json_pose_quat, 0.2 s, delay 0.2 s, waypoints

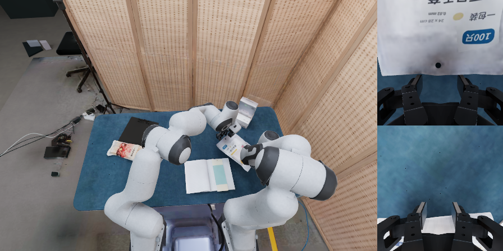R 323 -398 82, -2 -4 -100, -64 77 -2, 36. L 524 -217 94, 3 1 -100, -66 75 -1, 50. Camera -169 29 1227, 57 -2 -82, -3 -100 0
{"right": {"position": [0.323, -0.398, 0.082], "rotation": [0.015, 0.339, -0.941, 0.014], "gripper": 0.036}, "left": {"position": [0.524, -0.217, 0.094], "rotation": [0.016, -0.352, 0.936, 0.001], "gripper": 0.050}}

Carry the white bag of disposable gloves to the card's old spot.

{"right": {"position": [0.311, -0.477, 0.062], "rotation": [-0.009, 0.315, -0.949, 0.032], "gripper": 0.037}, "left": {"position": [0.491, -0.346, 0.044], "rotation": [-0.001, -0.314, 0.949, 0.000]}}
